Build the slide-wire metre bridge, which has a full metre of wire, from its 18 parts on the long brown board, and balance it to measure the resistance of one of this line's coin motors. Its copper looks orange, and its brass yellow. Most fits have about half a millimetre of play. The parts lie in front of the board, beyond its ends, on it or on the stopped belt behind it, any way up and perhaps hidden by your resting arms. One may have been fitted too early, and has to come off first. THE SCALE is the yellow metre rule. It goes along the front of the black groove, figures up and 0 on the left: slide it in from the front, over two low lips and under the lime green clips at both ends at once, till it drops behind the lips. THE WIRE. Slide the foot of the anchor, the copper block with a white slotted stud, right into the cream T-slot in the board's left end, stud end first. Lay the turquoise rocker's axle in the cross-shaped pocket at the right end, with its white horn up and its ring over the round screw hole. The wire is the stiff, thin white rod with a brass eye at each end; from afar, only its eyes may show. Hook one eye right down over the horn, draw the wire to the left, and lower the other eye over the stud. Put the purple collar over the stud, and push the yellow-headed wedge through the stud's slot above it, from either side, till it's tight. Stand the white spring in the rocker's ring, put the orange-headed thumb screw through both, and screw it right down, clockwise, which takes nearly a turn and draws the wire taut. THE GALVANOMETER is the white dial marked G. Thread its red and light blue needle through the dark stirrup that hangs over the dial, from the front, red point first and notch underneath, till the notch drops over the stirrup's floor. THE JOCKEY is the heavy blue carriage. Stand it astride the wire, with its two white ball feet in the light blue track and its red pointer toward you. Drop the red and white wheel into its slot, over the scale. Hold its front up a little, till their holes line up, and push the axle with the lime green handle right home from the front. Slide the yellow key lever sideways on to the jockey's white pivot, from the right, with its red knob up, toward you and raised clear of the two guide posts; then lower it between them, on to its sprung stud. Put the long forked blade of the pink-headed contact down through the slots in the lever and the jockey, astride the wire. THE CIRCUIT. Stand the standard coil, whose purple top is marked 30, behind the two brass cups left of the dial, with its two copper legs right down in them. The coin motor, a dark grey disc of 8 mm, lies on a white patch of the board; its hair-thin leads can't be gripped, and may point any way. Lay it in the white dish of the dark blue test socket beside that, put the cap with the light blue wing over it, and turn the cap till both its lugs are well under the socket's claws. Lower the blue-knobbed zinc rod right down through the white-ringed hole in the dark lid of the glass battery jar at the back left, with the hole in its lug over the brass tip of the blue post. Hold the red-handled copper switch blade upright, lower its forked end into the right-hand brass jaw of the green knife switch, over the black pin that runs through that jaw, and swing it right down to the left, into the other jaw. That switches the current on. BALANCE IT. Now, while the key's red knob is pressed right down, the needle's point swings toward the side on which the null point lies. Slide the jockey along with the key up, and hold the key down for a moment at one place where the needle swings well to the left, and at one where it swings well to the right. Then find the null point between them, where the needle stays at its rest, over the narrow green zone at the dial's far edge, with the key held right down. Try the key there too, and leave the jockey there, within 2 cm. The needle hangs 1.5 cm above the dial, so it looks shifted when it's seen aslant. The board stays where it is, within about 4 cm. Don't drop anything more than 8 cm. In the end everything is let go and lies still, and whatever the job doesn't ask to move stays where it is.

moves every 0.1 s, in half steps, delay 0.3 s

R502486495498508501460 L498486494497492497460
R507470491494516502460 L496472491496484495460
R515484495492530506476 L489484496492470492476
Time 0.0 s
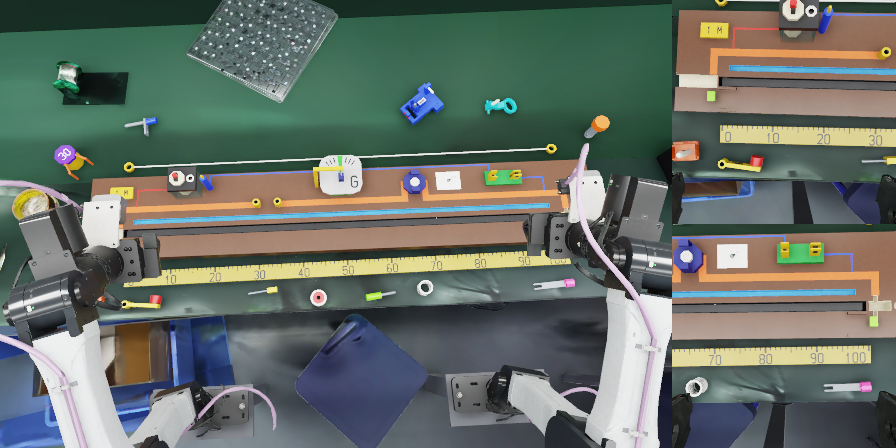C575 R595701305495589545600503504090 L416697294498588547600500506089

R522504501488540507500 L483506501491460489500
R525540498482548510500 L480538500487450486500
R530554498482554510500 L478552501486446487500
R532564497483556507500 L478564499488444488500
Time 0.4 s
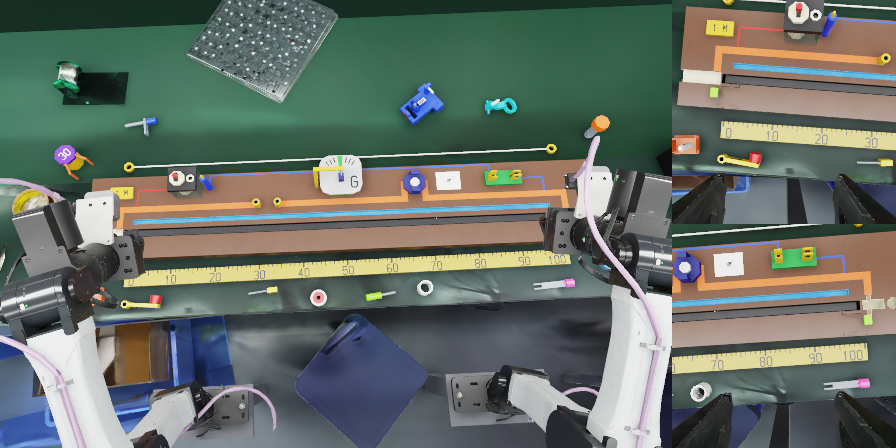C575 R596697306498589545600505496049 L415695294496589546599498513049

R534564498487558506500 L476564504489444490500
R537564504491558504500 L475566507492444492500
R537564504493558503500 L473564509495442493500
R537566506494558502500 L473566509496442495500
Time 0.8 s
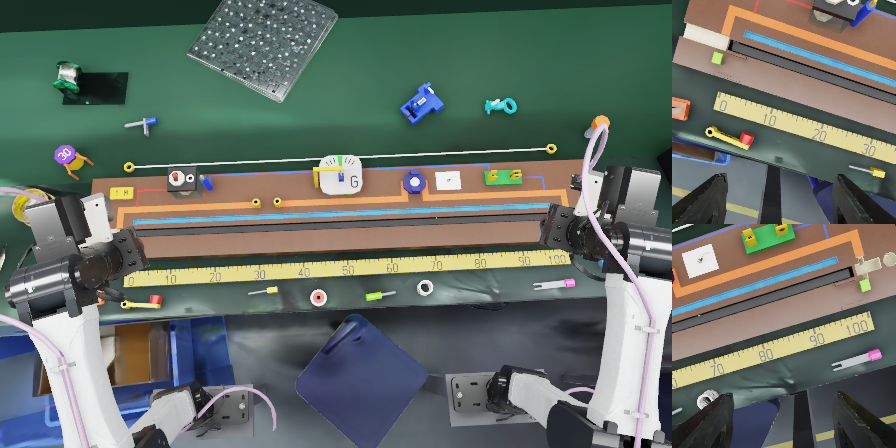C575 R599706305503593536596508472048 L412703293493593536593493537048

R537566506494558501500 L473566509497442497500
R538566508496560500500 L473568509497442499500
R540568507497560497500 L473570507498440501500
R541568504497560497500 L473570507498440501500
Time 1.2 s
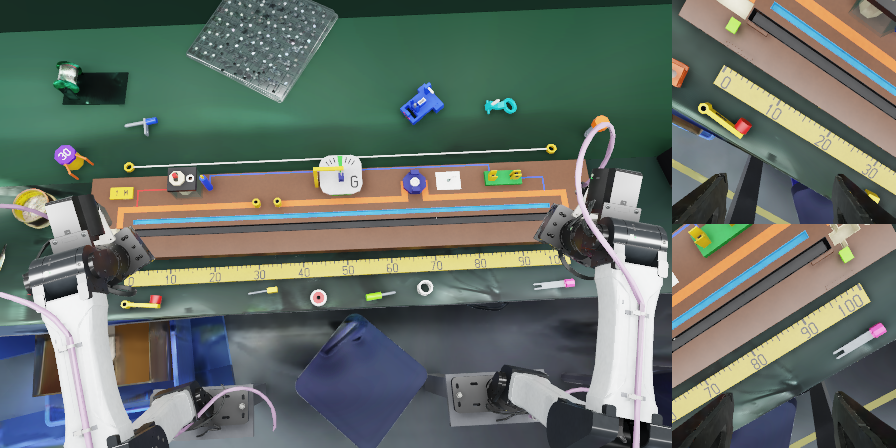C575 R603716305509595529585508448048 L409714293488595528580492560048

R540568502498560494500 L470570506497440503500
R540568502498560494500 L470572506498440505500
R540570502499558492500 L471574504499440507500
R541572500499558492500 L472574501499440507500
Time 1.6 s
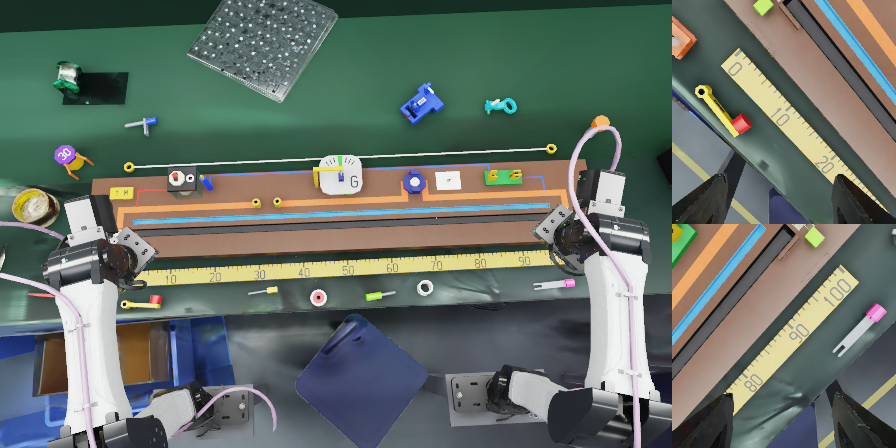C575 R607728305516596522568506427048 L406725293483596521561494579048

R541572500498558490500 L472574501499440509500
R542572497500560489500 L470576500500442511500
R542572497501560487500 L471578497501442513500
R539572494501554487500 L472574497501446513500
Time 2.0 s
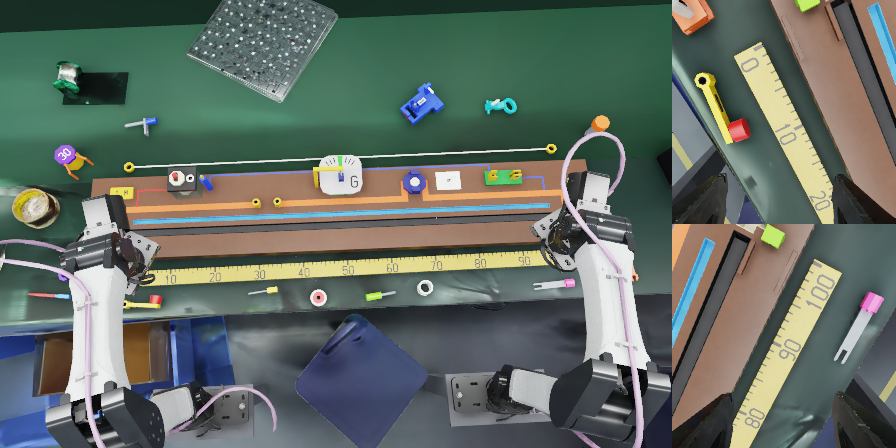C575 R611739306522596515546503411048 L403737293478597512537497593048

R537564495501548487500 L472566497502452514500
R533554495502540488500 L475556498501458513500
R528538494502530488500 L479542496501468513500
R521532493501522491500 L484534494499478509500
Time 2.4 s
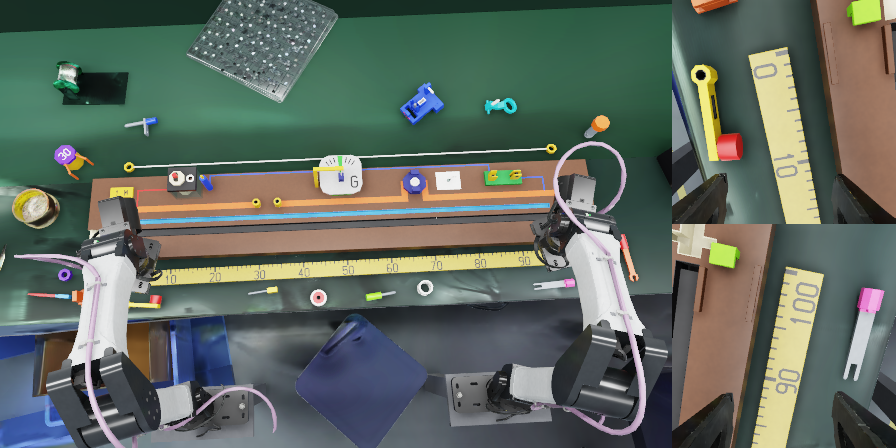C575 R615751306528596508522502403048 L400750293473596505513499599048

R516528491499514492500 L489530490499484507500
R512528488495510493500 L493530488496490506500
R512528486493508494500 L494530487496492506500
R512526486493506494500 L494528485493494505500
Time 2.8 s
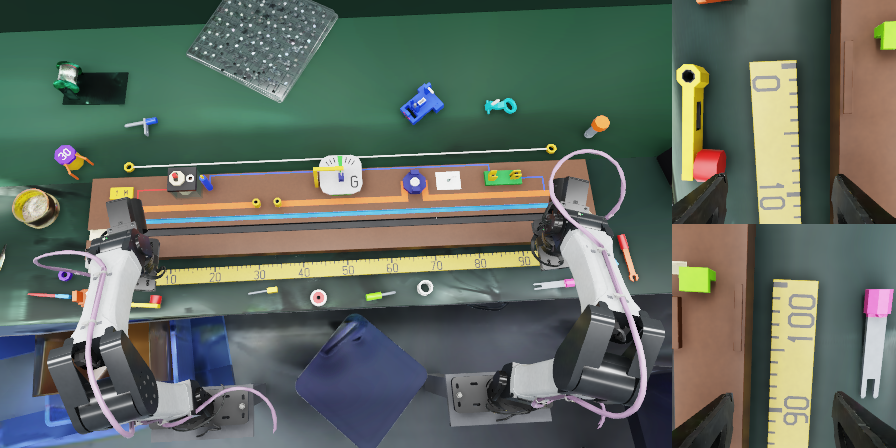C575 R618757306531595506510503401048 L398756294469595503500497600048

R511524484493506494500 L494526485493494505500
R510524483493504494500 L494524487493494505500
R508522483494504496500 L494522485493494505500
R508516483494504496500 L495516485493496505500
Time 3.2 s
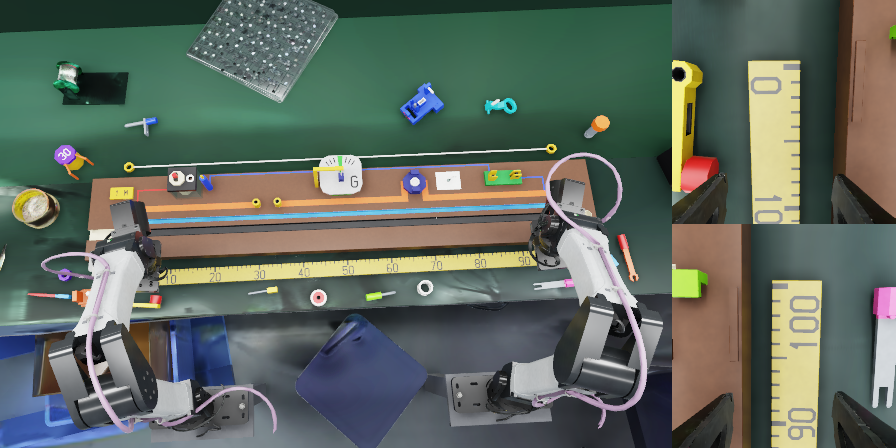C575 R618761307532594506506504400048 L398760294468595503496496600048

R508510483494504496500 L495512485493496505500
R508508483492504497500 L495510485493498503500
R507508482491504495500 L497508484493498503500
R507508482491502495500 L497508482491498504500
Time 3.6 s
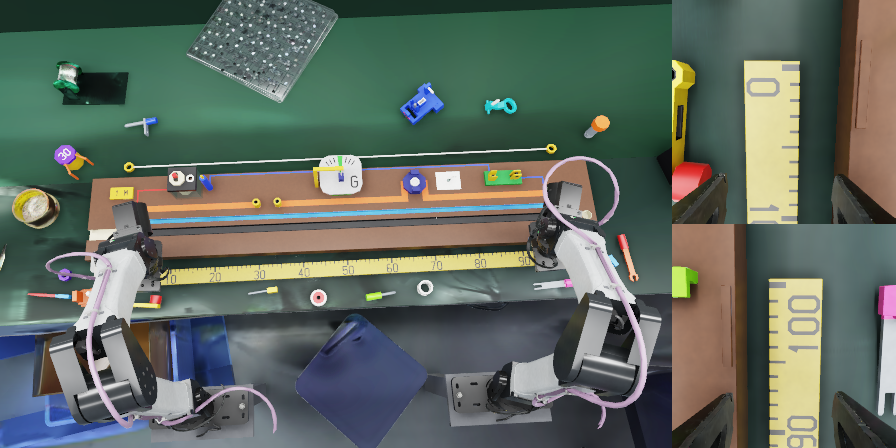C575 R618763307533594507506505400048 L398762294468595503495495600048

R507506482492502497500 L497508482491498504500
R504504485493502499500 L497508484493498503500
R502502490 L499506487494498501500
R499500494 L501502491
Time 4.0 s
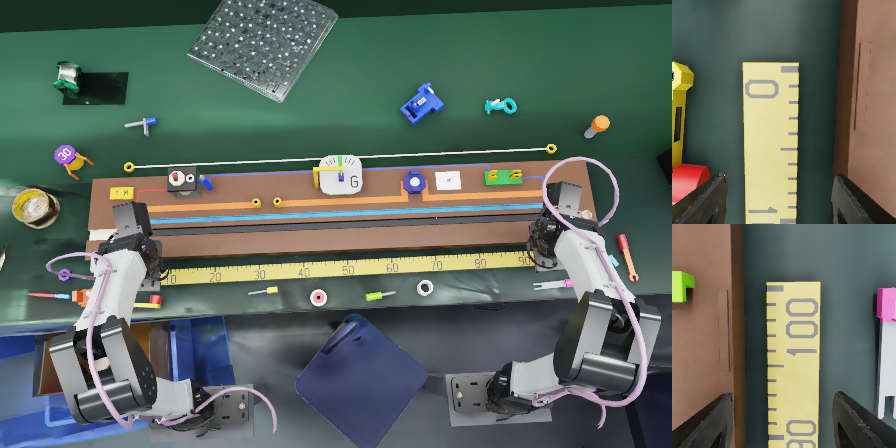C575 R619764306534594506505504400048 L397762294467594503495495600048

L500500496
hold
R500498504
R500498504
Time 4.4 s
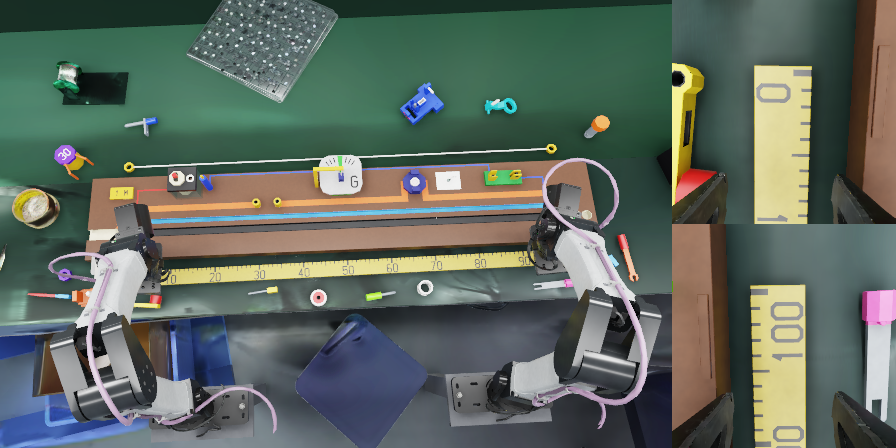C575 R619764304534594503504501400048 L397763292466594500494498600048

R500498504
R500498504
R500498504
R500498504
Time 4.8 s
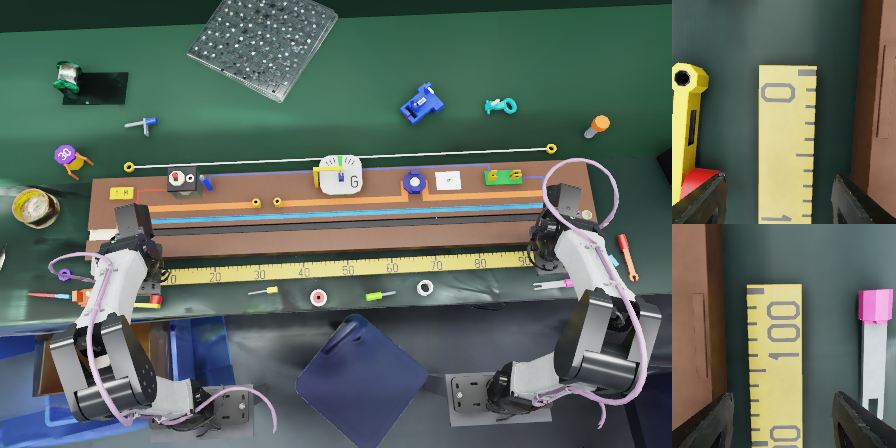C575 R619764304534594502504501400048 L397763292466594499494499600048

R500498504
R500498504
R503510507 L502512506
R504520509 L506522508
R507528510504498500500 L507530510503502501500
R506526508 L508528509
R505524502 L507524506
R501526497 L502522506
R500530496 L502524504
R498530496 L501524502
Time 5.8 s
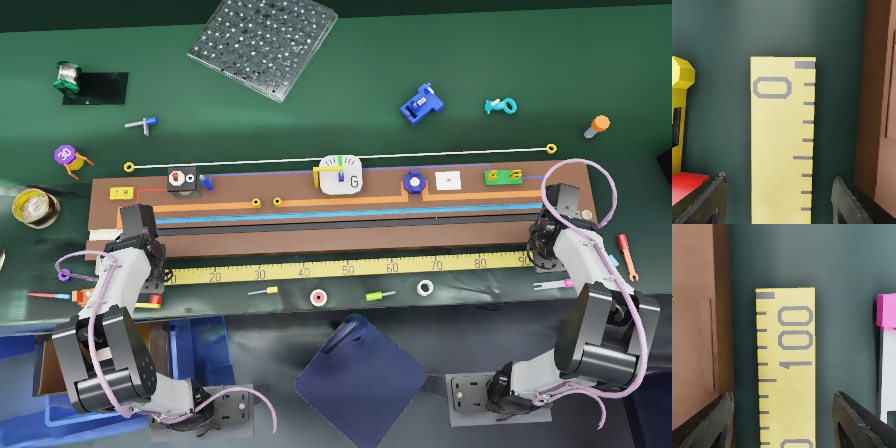C575 R620767306535594504504502400048 L398766293467594499494499600048

R498530496 L503524501
R498522496 L503518501
R499516498 L503512501
R498512501 L503508501
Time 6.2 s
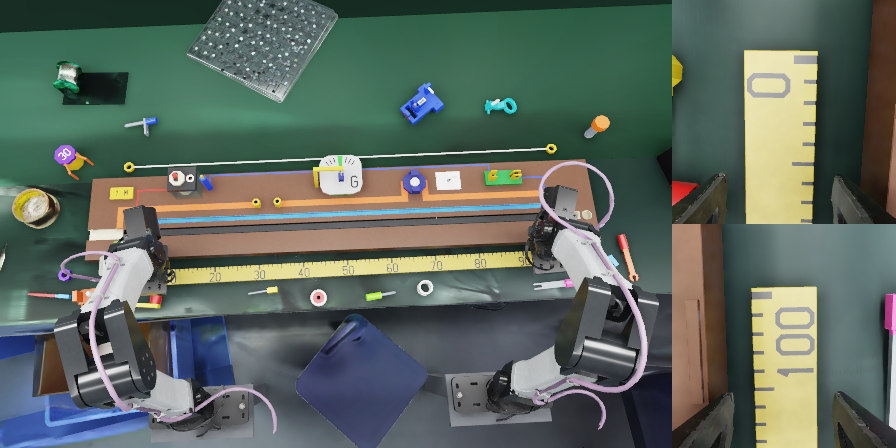C575 R620770306535594503504502400048 L398769293467594499494499600048

R498512501 L502506499
R498512501 L504506498
R498510501 L503506497
R499506503
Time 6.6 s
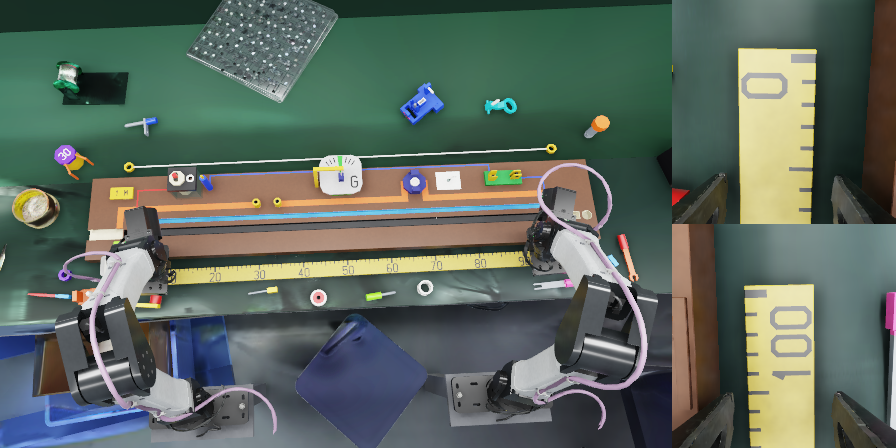C575 R620771305535594503504501400048 L398771293466594500494498600048

R497502503
R497502503
R497502503
R497502503
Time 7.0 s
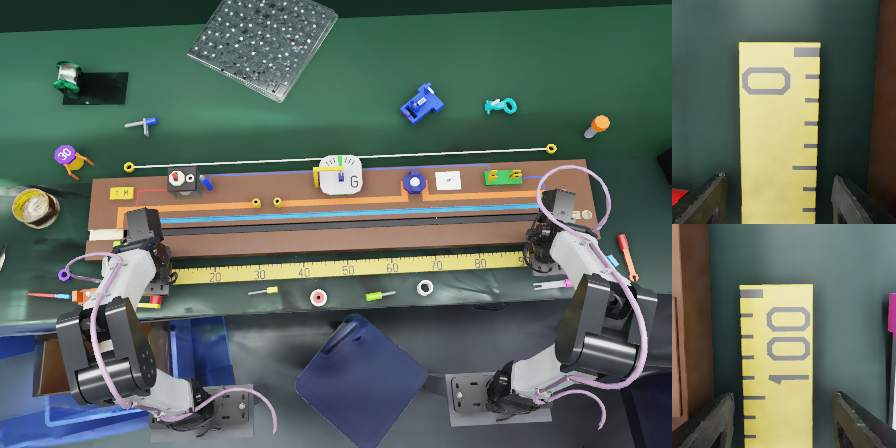C575 R621772305535594503505501400048 L398771293466594500495498600048

R497500503
R497500503
R497500503
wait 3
R501500502500500500460 L500500500500500500460
R501500502500500500460 L500500500500500500460
R503498497497500499468 L500500500500500500468
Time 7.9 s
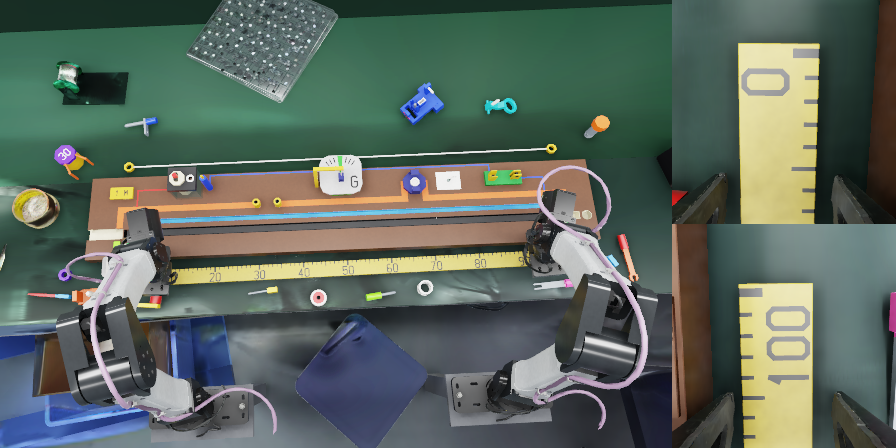C575 R620772305534594503504502400048 L398771293466594500495498600048

R501498493495500498468 L498500501500500500468
R501498493497500497468 L498498501500500500468
R501484491 L500486496
R502472488 L501472493
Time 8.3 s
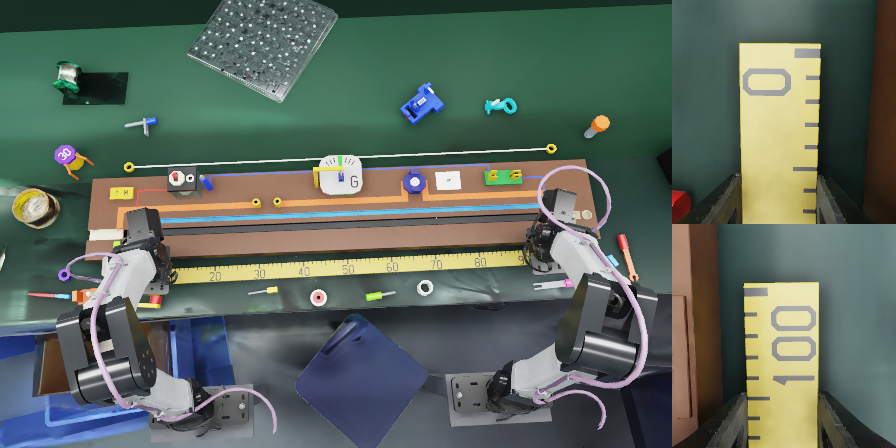C575 R620773306534594505505504400033 L398771293466594501495497600033

R500458489 L501460493
R499446494 L500448496
R498434501 L500438504
R498432505 L498432512
R500446504 L498446512
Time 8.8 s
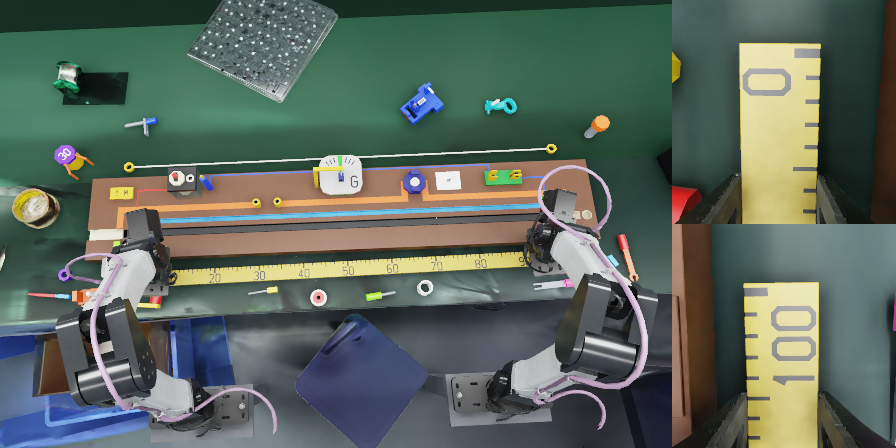C575 R620772305534594503505502400033 L398770292466594499494499600033

R500460500 L499460509
R501470497 L501472506
R501474497 L499474509
R502474499 L499474509
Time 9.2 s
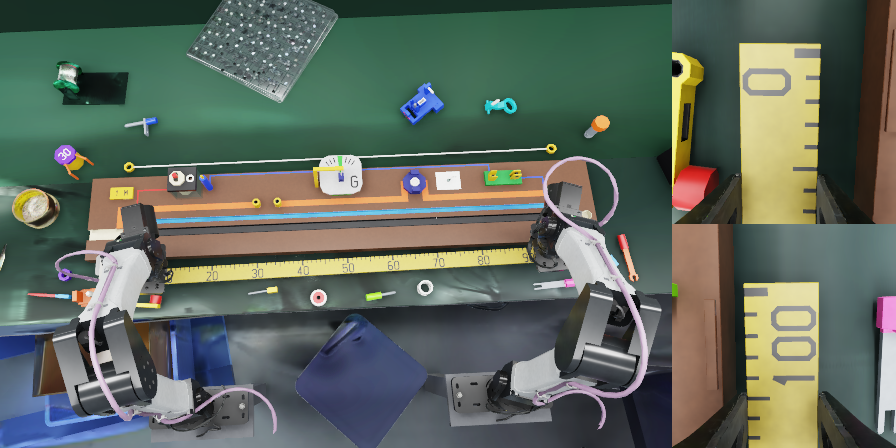C575 R620766306534594503505501400033 L398765292466594499494499600033

R500474500 L499474509
R500476500 L499478509
R500484500 L499484509
R502494499 L501494506
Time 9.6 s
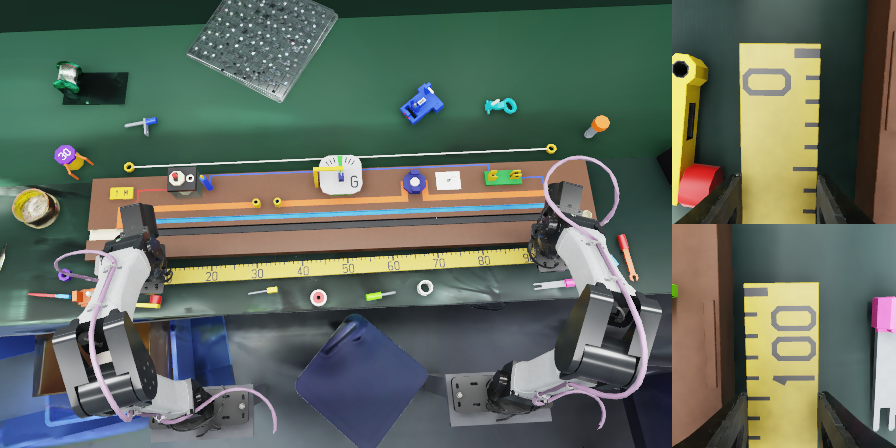C575 R620765306534594503505501400033 L398764292466594498494500600033

L500498504
hold
hold
hold
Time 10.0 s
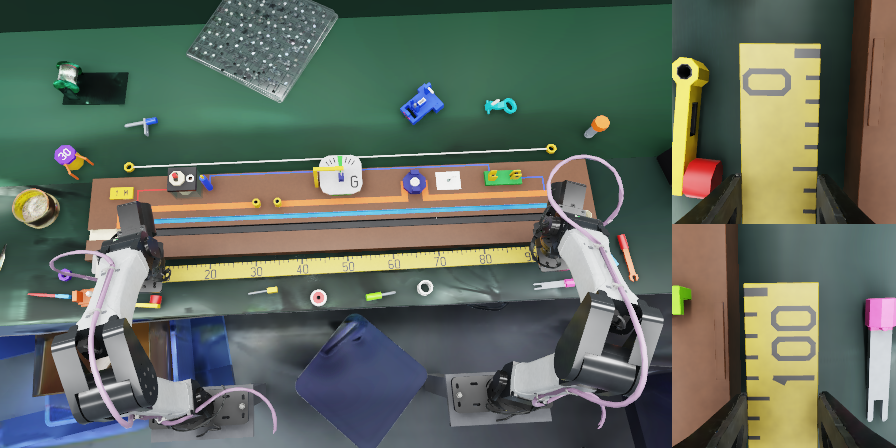C575 R620762306534594504505503400033 L398761292466594500495498600033

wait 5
R497500508494500501490 L497500514496500500490
R496500515491502499490 L495498524491500499490
R495502513489502500490 L494502522491500499490
R498510505487502499490 L496512515487500499490
R500514496484500498490 L497516503484500498490
R500512496484502498490 L497516508487500499490
R501512497485500500490 L499516507487500499490
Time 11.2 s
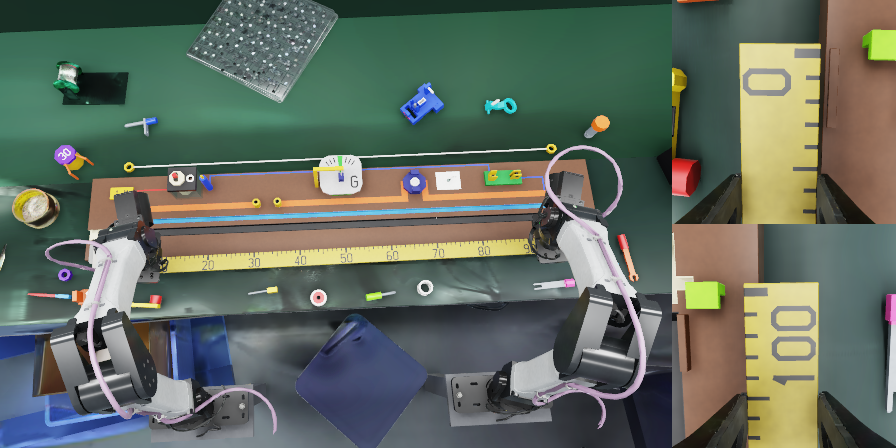C575 R619760310534594505504503400033 L397759297466594500495498600033

R503510497485500500490 L498516505487500499490
R503512497485500500490 L498516505487500499490
R502512495487500499490 L496516502488500498490
R502514490487500499490 L498516494488500498490
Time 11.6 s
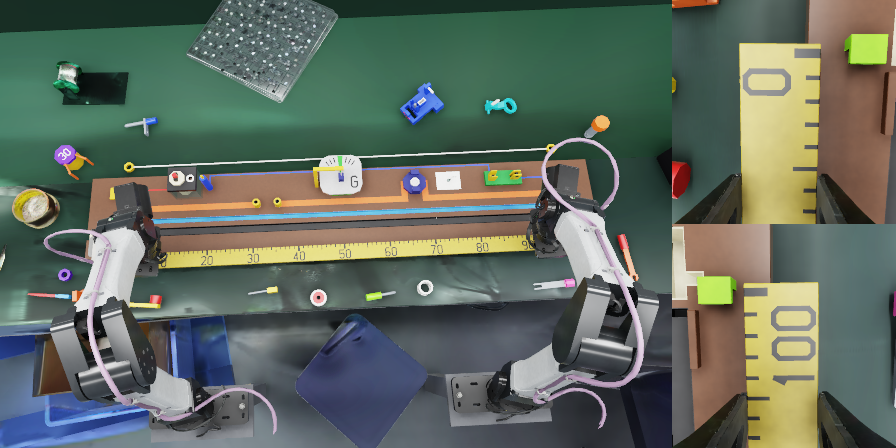C575 R619760312534594501504500400033 L396759300466594498495501600033

R504514485489500500490 L499518492490500498490
R506514484489500500490 L501518491491500499490
R504514485489500500490 L501518491491500499490
R504514485489500500490 L501518491491500499490
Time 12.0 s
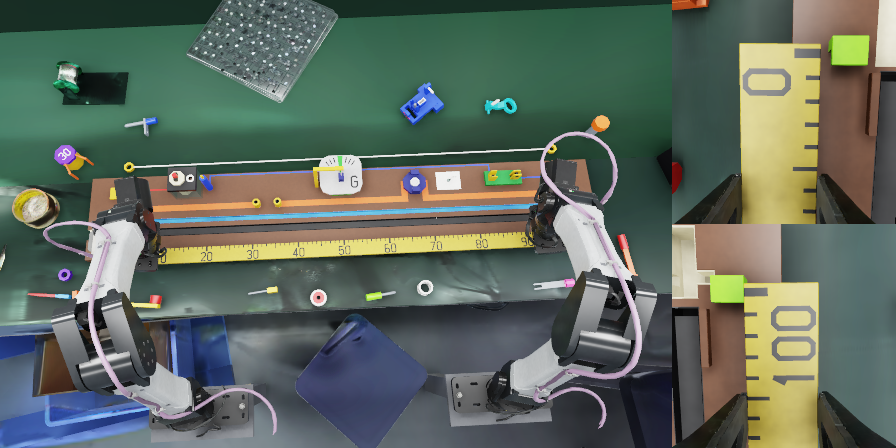C575 R618760313534594500504498400033 L396759302466594496495502600033

R504512485491500499490 L499518492493500499490
R504506489493500499490 L500516496
R501502493 L499508498
R500502496 L500506500
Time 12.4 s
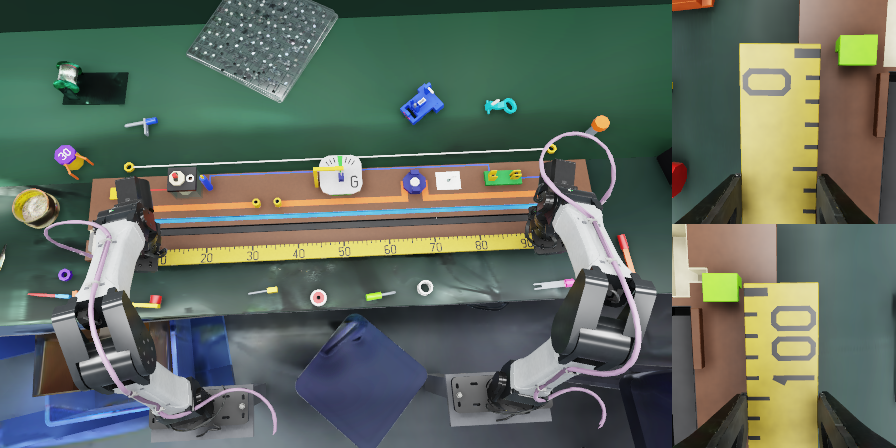C575 R618761313534594498504497400033 L396759301466594495495504600033

L500504500
hold
R500504500 L500506500
R501508502 L499510503
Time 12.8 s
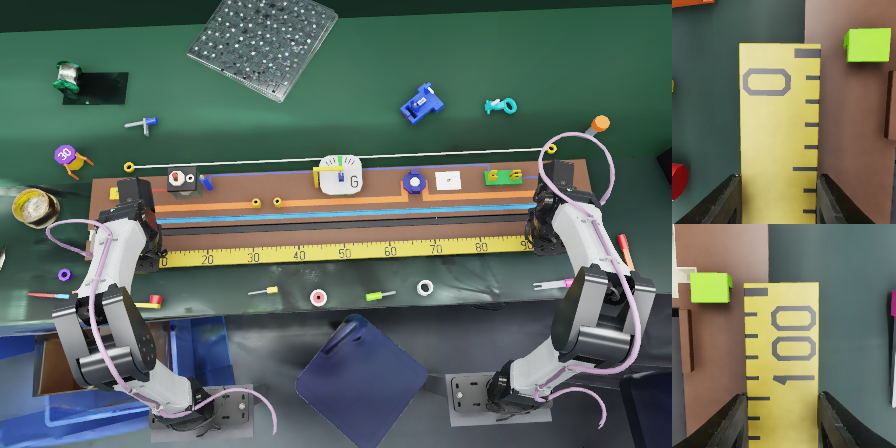C575 R618762312535594496504494400033 L396761301466594492495507600033

R502512504 L500514504
R501514506 L499516507
R499512509 L500514511
R498512512 L499512513
R500508511 L500508511
R499504509 L499504509
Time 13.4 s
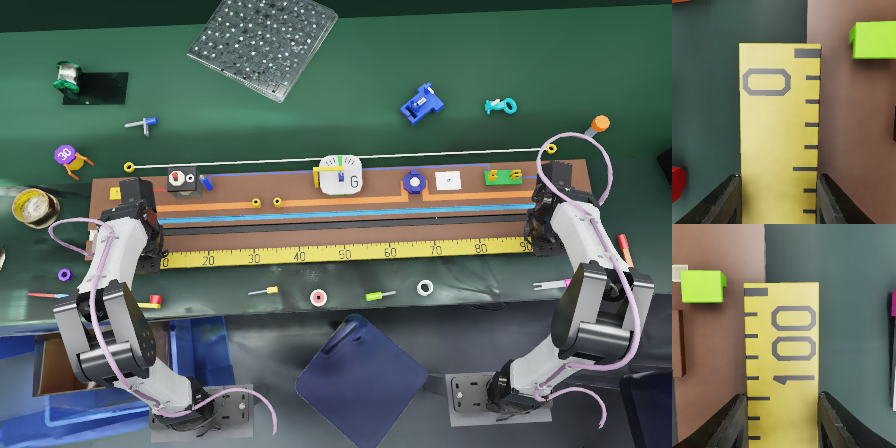C575 R619764311535594494504492400033 L396763300467594491496508600033

R499502509 L499502509
R499502509 L499502509
R499500509 L499502509
R499500509 L499502509
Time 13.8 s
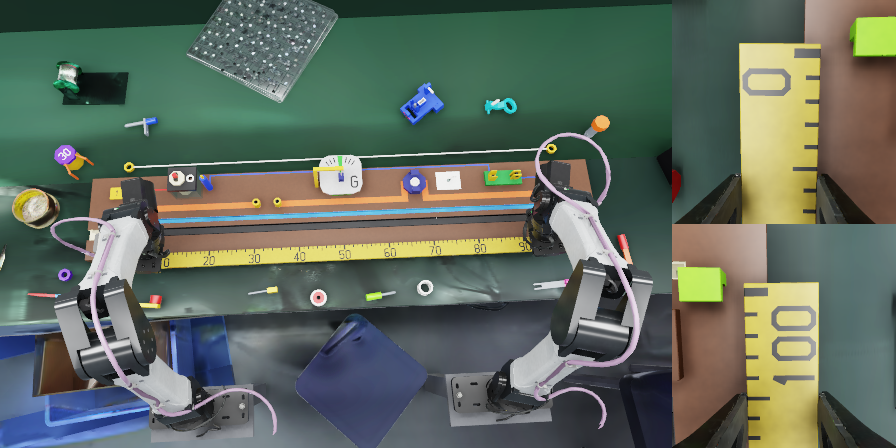C575 R618765312535594494504492400033 L396764301467594491496508600033

R499500509 L499502509
R501500508 L499502509
R501500506 L499502507
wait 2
R500500496
R500500496
R500500496
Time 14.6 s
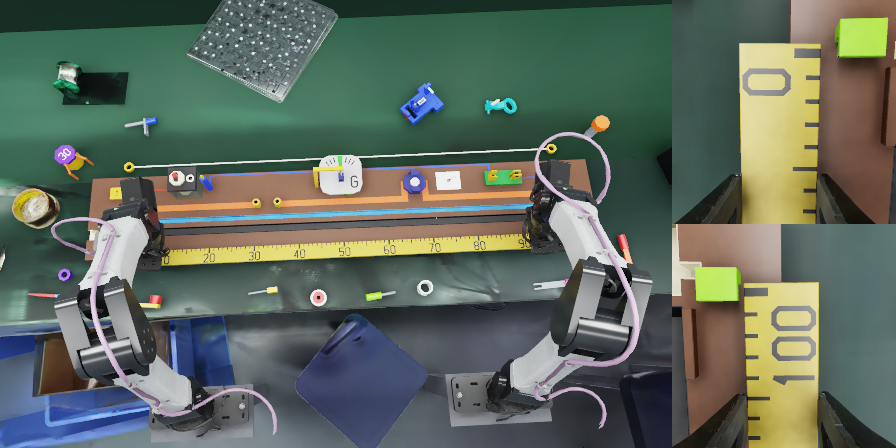C575 R618765313535594496504495400033 L396764302466594493495506600033

R500500496
R500500496
R500500496
R500500496
R500500496
R499500498 L501500502
R500498500 L501498508
R500498500498502501490 L499498513
R500498500 L498498516497502499490
L498498520
L497498523
R496500502 L493498520
R494500502 L491498515
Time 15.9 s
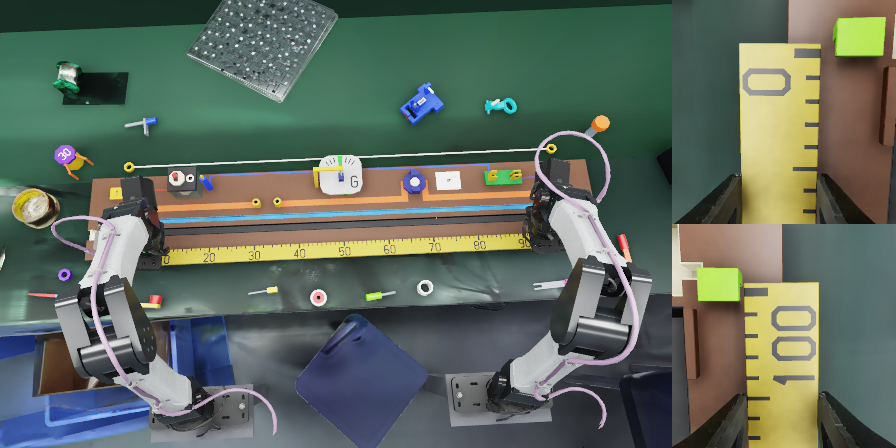C575 R618765314535594495504494400033 L396764303467594492496507600033

R491500504 L488498512
R488500503 L487498510
R492500506 L488498512
R492500508 L488498512
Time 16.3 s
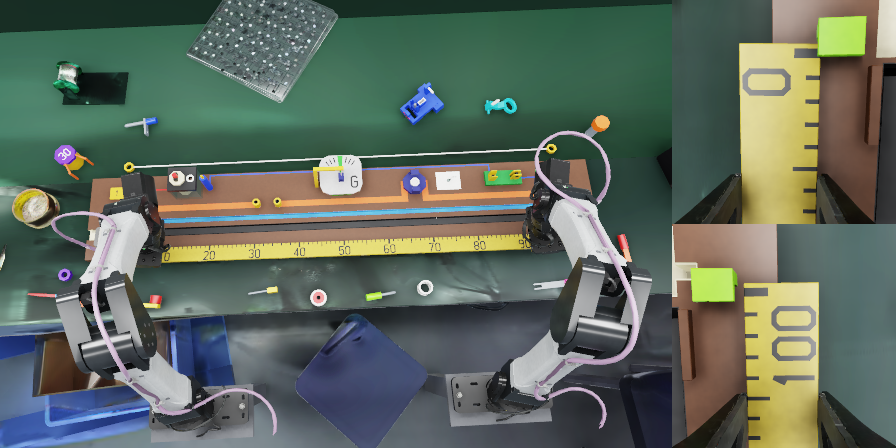C575 R618765313535594495503493400033 L396764304467594492496507600033

R495500513 L491498515
R496500517 L494498516
R497500519 L496498517500500500490
R498498520503500501490 L496498517
R499498518 L497498519
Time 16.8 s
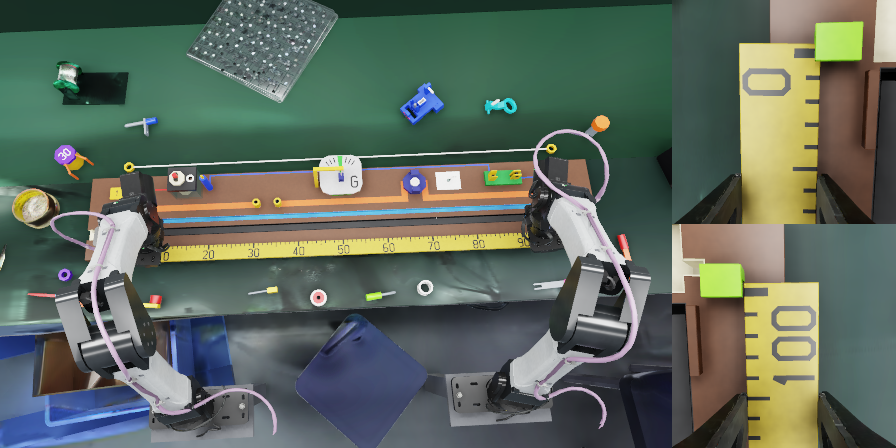C575 R618765314535594495503493400033 L396764304467594492496507600033

R499498513 L496498517
R498498512 L496498517
R498498510 L496496517
R498498510 L496496517
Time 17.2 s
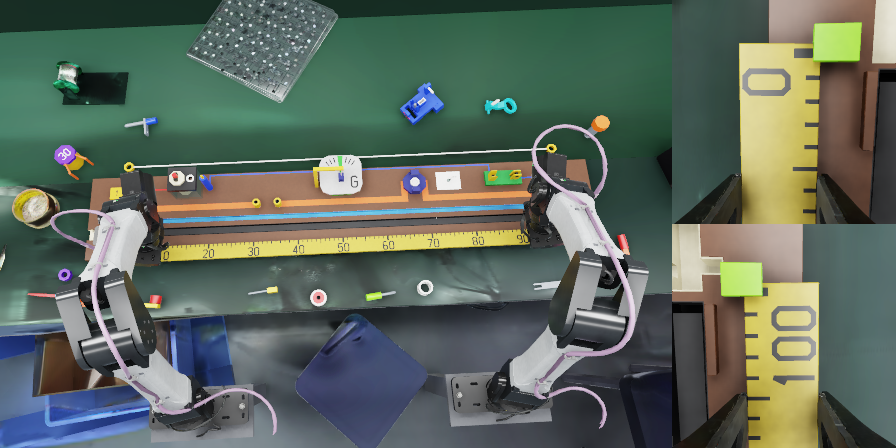C575 R618765316535594494504492400033 L396764305467594491495508600033

R499498509 L497498514
R499498509 L498498510
R499498509 L498498505
R497498508 L498498505
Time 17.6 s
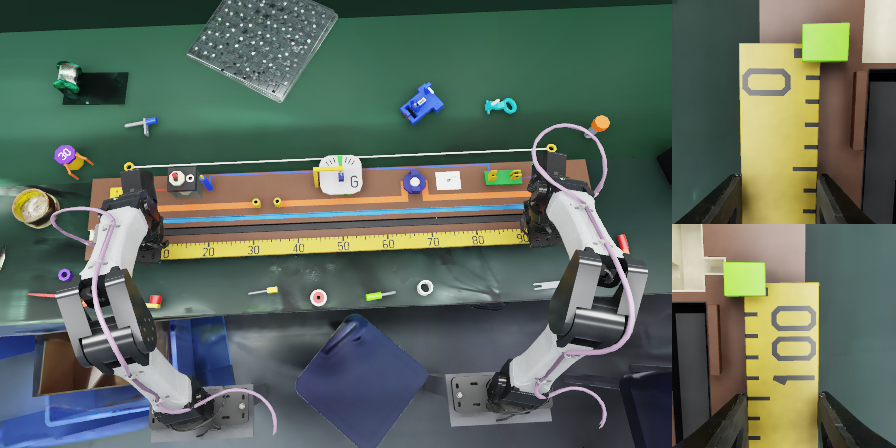C575 R618765316535594494504492400033 L396764306467594491496508600033

R499498507 L498498505
R499498507 L497498503
R499498507 L497498503
R499498507 L499498503
R499498507 L499498503
R499498507 L499498503
R499498507
R501498506
R499498507
R501498506
R502500504512500502516 L498500501512498502516
R504504500520500502516 L499502498522498501516
R504504498520500502514 L499504498520498500514
R498502490512502503500 L505504482508496499500
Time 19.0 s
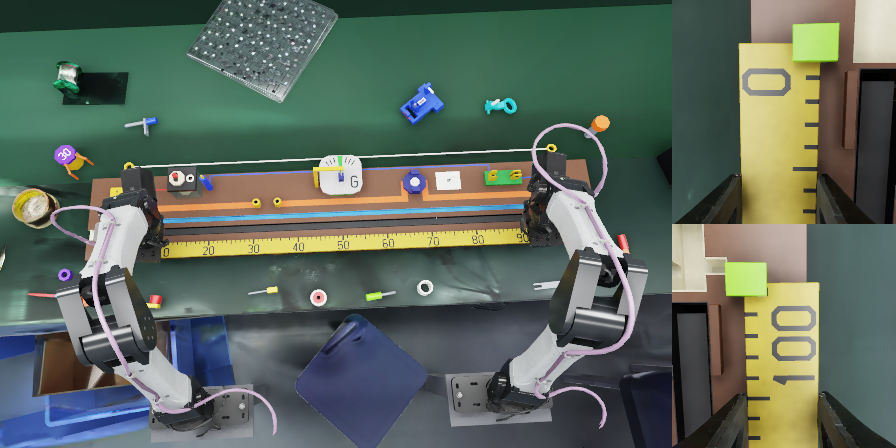C575 R618765317535594494503492400033 L395764306467594491496508600033

R498502494508502503500 L510500478
R496504491 L513502470494496496500
R495506485 L515502465491496495500
R495506483 L515502465491496495500
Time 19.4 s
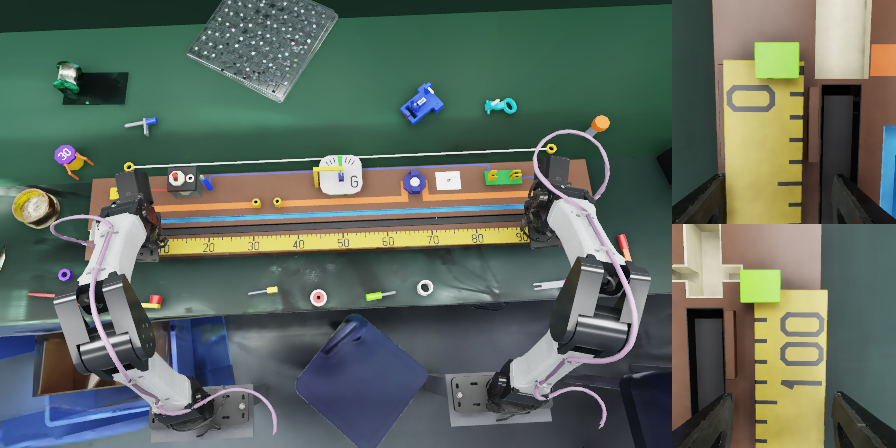C575 R618765319536593503504501400048 L394764311465594503497495600048

R495504485 L514502466491496495500
R498500490 L511502471492498497500
R498498494 L508502477493498499500
L505500487
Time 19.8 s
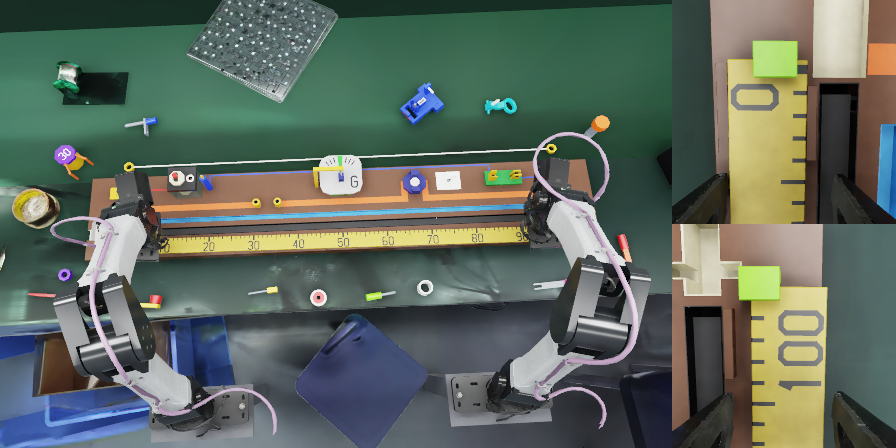C575 R618766318535594503504502400048 L394764310465594504497494600048

L501500493
L500500496
L500500496
L500500496
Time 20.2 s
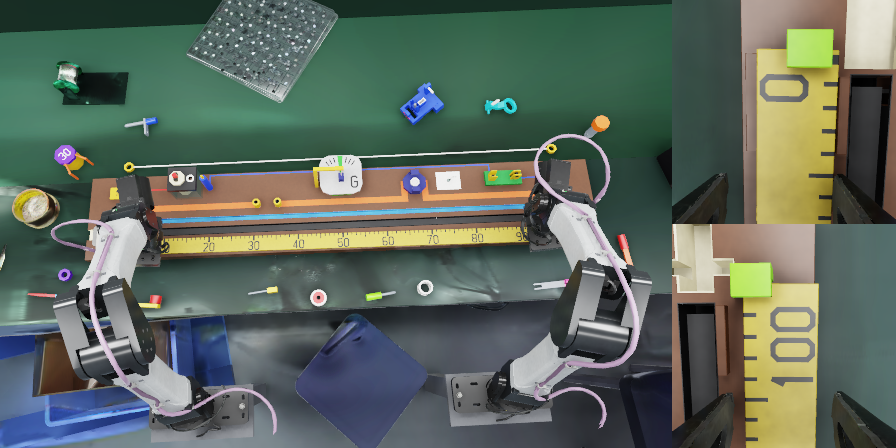C575 R618765317534594504504502400048 L395765307466594501496497600048

L500500496
L500500496
L500500496
L500500496
L500500496
L500500496
R499502509 L500498504
R496502517 L501498513
R497502523 L502498519
R498502525 L502500519
R500508524 L498504525
R498512520 L496510530
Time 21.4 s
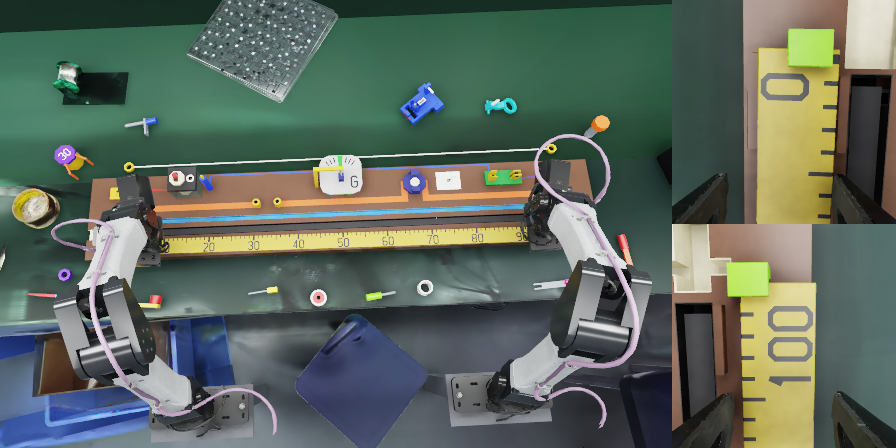C575 R618765317534594504503503400048 L395764307466594501495497600048

R496512521 L494510537
R496512526 L493512540
R496512526 L493512540
R495512519 L492512536
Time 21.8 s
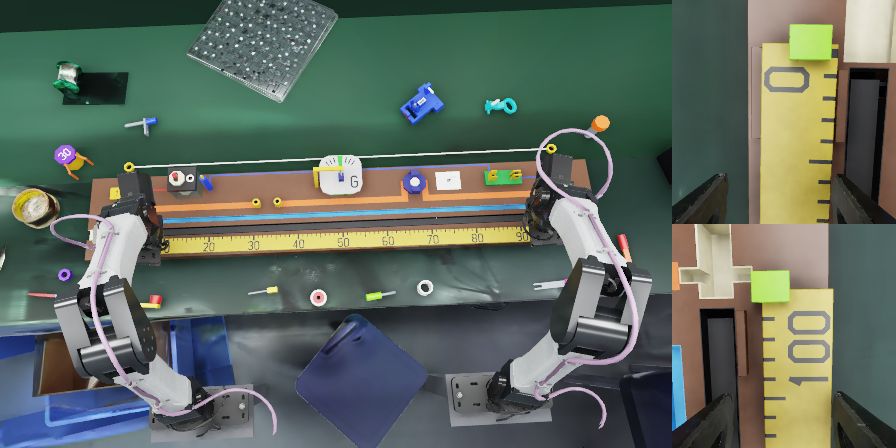C575 R618764320534594504503503400048 L396763307467594499495500600048

R495512513 L492510532
R493512509 L493512529
R493512509 L495512528
R495512509 L493510529
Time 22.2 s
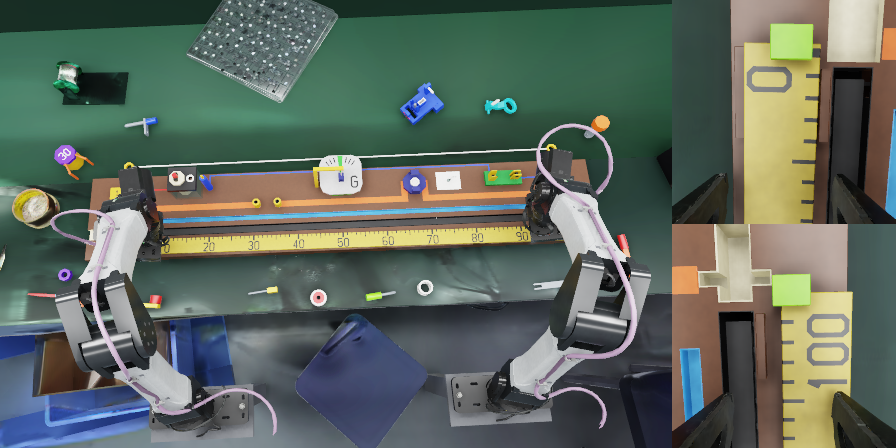C575 R618764322534594504502504400048 L396763309467594498495500600048

R496510506 L493510529
R496510506 L494510527
R496510506 L495506519
R497510503 L497502514
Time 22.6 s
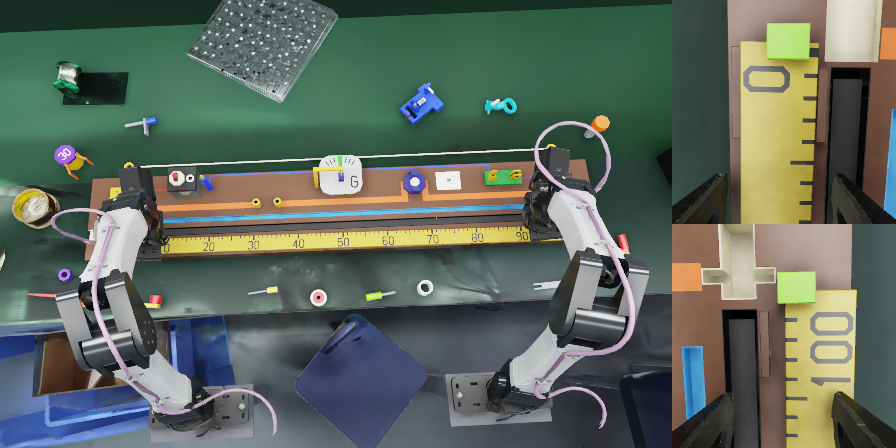C575 R618764322535594503503502400048 L396763310467594498495500600048

R497510503 L498498512
R497510503 L498498512
R497510503 L498498512
R497508503 L498498510
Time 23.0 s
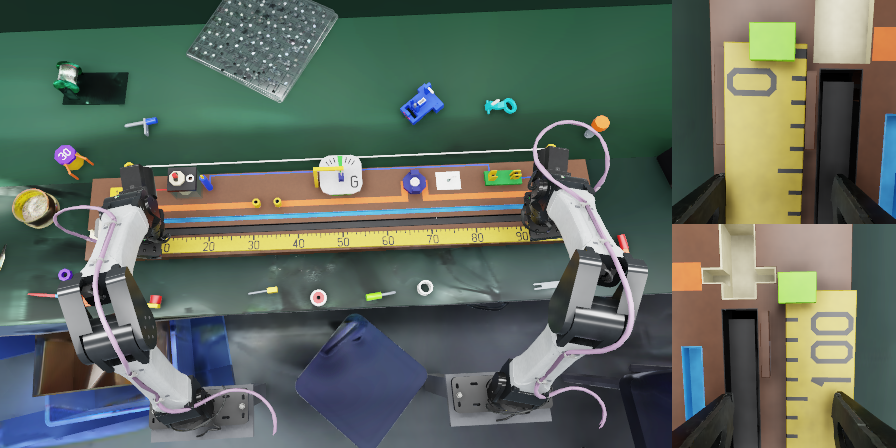C575 R618764322535594502503501400048 L395765311467594498495500600048

R497508503 L498498512
R497508503 L498498512
R499508503 L498498510
R499508503 L498498510
R497508503 L498498510
R497508503 L498498510
R499486494 L498498510
R500464485 L498498510
R501462487 L498498510
R501458493 L498498510
R503462477 L498498510
R506464465 L499498509
R508464464 L498498510
R510472472 L499498509
R511482484 L499498509
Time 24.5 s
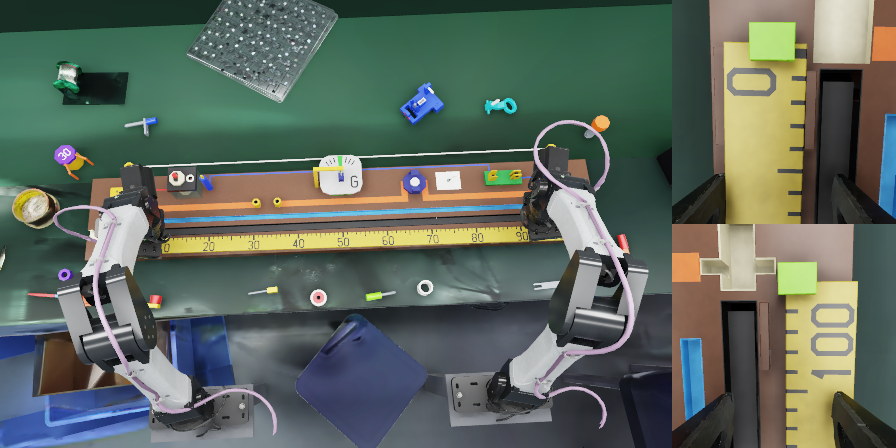C575 R617764322533594502503501400048 L395765311467594498495500600048

R512488488 L499498509
R513490490 L499498509
R513488490 L499498507
R513492490 L499498507
